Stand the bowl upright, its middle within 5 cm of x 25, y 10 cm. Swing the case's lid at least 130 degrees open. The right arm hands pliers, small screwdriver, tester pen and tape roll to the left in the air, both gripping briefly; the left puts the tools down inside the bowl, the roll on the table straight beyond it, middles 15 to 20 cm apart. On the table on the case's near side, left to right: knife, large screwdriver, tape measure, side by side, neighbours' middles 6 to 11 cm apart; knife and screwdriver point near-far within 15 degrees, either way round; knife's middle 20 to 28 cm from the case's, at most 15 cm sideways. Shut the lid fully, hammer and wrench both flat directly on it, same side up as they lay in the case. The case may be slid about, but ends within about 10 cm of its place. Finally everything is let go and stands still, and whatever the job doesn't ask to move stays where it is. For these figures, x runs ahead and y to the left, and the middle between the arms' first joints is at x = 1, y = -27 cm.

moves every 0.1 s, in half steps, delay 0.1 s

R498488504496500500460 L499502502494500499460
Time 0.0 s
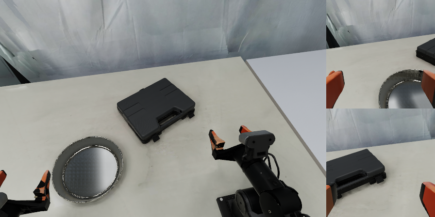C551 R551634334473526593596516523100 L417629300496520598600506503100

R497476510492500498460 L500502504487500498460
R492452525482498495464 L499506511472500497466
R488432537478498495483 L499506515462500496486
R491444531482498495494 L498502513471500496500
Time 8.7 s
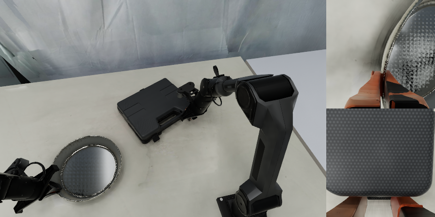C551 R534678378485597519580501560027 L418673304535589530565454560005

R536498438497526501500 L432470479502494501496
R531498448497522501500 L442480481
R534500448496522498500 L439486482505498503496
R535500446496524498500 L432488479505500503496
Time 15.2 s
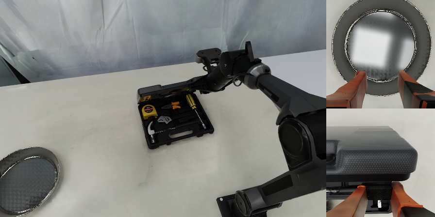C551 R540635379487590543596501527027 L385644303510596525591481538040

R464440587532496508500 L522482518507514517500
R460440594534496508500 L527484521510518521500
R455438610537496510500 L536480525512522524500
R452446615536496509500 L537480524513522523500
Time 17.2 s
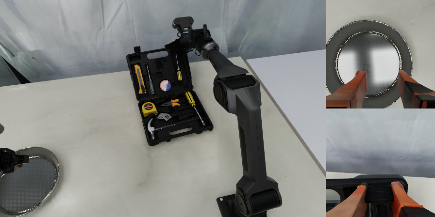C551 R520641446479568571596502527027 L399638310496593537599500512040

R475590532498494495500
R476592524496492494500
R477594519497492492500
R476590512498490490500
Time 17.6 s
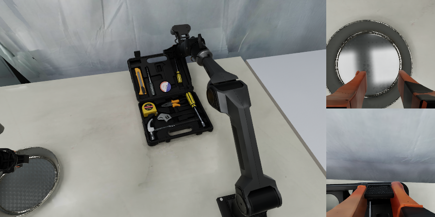C551 R519653453479566572597504525027 L399638310496593537599499512040

R477586506497490489500
R477574502497490489500
R474562498498488490500
R473550495498488490500
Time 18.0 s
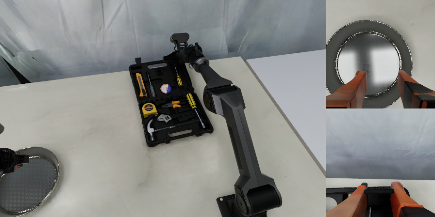C551 R519664456479567571597505524027 L399638310496593537599499512040

R473542495501488489500
R474532493501488489500
R474522493501488489500
R472514493503488490500
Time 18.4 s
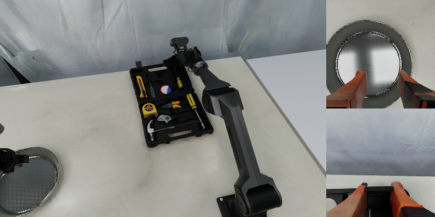C551 R519669456480568571597505524027 L399638310496593537599499512040

R472510493503488490500
R472506493503488490519
R472504493503488490519
R479502493502488492511
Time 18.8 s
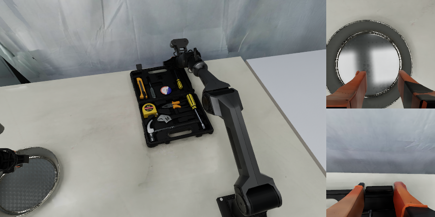C551 R519671456480569570597504524039 L399638310496593537599499512040

R481492497504490493500
R490488502505494496500
R495488502
R494484499
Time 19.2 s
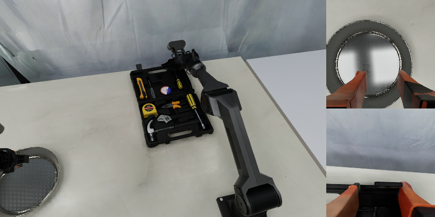C551 R518672455479569569596501528045 L399638310496593537599499512040

R497480496
R500462482500500500500
R503442468
R504440448489500499487
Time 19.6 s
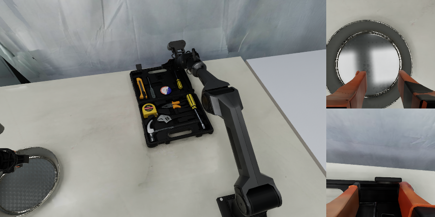C551 R518671452479571568596500529045 L399638310496593537599499512040

R507444434481502497487
R511460440479504496492
R516480430473504495500
R518494421470504493500
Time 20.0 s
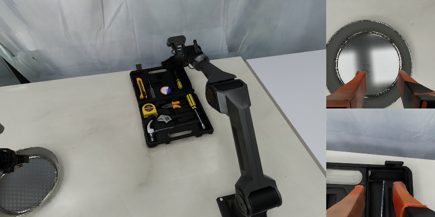C551 R518662443480576561595501530032 L399638310496593537599499512040

R520500413468504492500
R521502416470506493500
R521504425474506493500
R519506438479506493500
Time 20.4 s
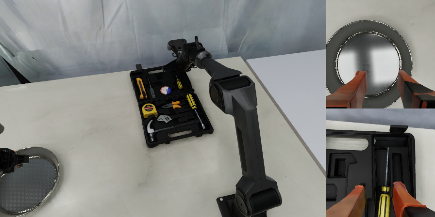C551 R520662429484586548596501529032 L399638310496593537599499512040

R518506448482506495500
R515504458486506497500
R515502467490504497500
R514502473492504498500
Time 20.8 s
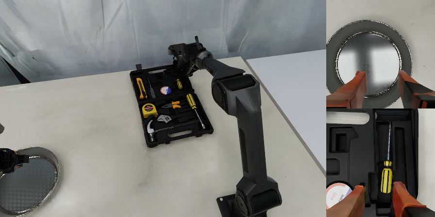C551 R521663421487591540596501528032 L399638310496593537599499512040

R511500479492504498500
R510500480492504498500
R510500480494504499500
R511500479494506499500
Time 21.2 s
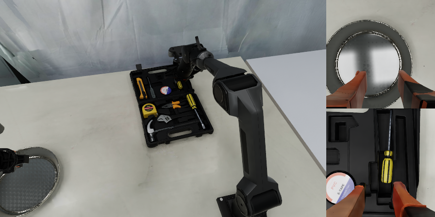C551 R522663418489593536596501528032 L399638310496593537599499512040

R511500483495506497500
R510498489
R507498495
R506496496
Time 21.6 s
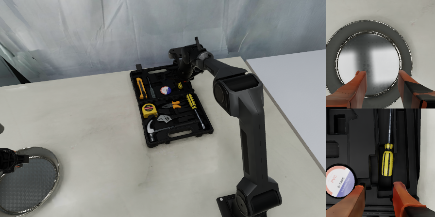C551 R523663415490593534596500527032 L399638310496593537599499512040

R508496497
R508496497
R505496498
hold
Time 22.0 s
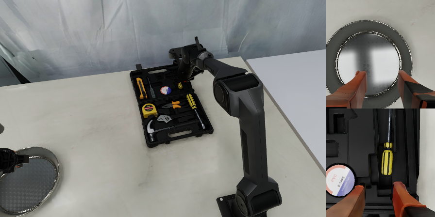C551 R523663415490593534596500527032 L399638310496593537599499512040

hold
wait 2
R503510508
R503518515501502503500
R505532530501504503500
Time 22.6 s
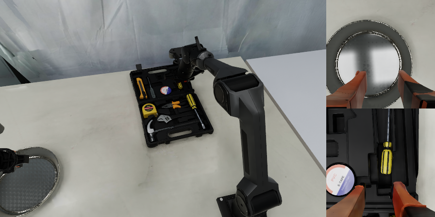C551 R523663415491594534597500526032 L399638310496593537599499512040

R506542541
R506542546504506502500
R506526537504506502500
R503522529504504502500
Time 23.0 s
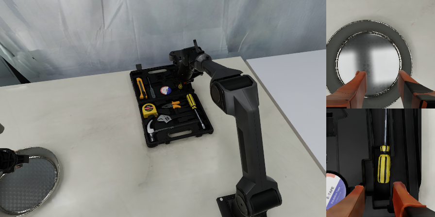C551 R523669418491594533597500524032 L399638310496593537599499512040

R504520527
R505520525
R506520523
R505518521
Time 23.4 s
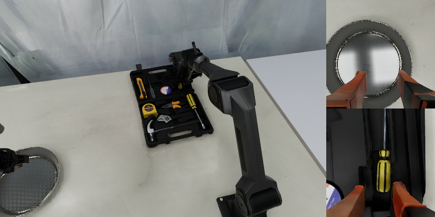C551 R523673420492594533597500524032 L399638310496593537599499512040

R504516518
R505514516
R505514516
R504516513
